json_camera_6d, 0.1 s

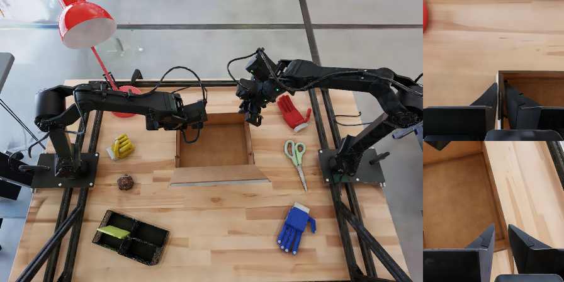R 105 -109 822, -50 29 81, 18 -89 43, 16. L -124 -69 861, -5 -5 100, 100 -3 4, 5. Camera 834, 1 -40 -92
{"right": {"position": [0.105, -0.109, 0.822], "rotation": [-0.847, -0.357, -0.394, 0.176, -0.887, 0.426], "gripper": 0.016}, "left": {"position": [-0.124, -0.069, 0.861], "rotation": [-0.030, -0.998, -0.054, 0.999, -0.032, 0.044], "gripper": 0.005}}

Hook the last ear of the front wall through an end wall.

{"right": {"position": [0.145, -0.101, 0.824], "rotation": [-0.807, -0.521, -0.279, 0.392, -0.825, 0.407], "gripper": 0.015}, "left": {"position": [-0.124, -0.070, 0.861], "rotation": [-0.030, -0.998, -0.054, 0.999, -0.032, 0.044], "gripper": 0.000}}
